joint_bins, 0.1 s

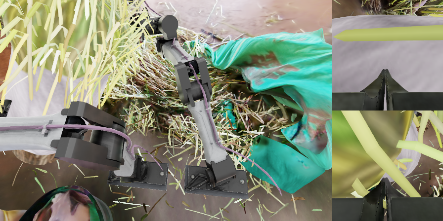R joints 26 153 132 75 -83 93, 409 244 387, -36 93 10, 70 34 -62, 0. L joints 94 85 81 -36 56 -7, 117 504 421, 80 49 -36, 59 -51 62, 0. Camera -85 2 842, 45 8 -89, 10 -99 -4

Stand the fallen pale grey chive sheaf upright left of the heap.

128 127 125 128 129 127 0 129 129 128 128 128 128 0
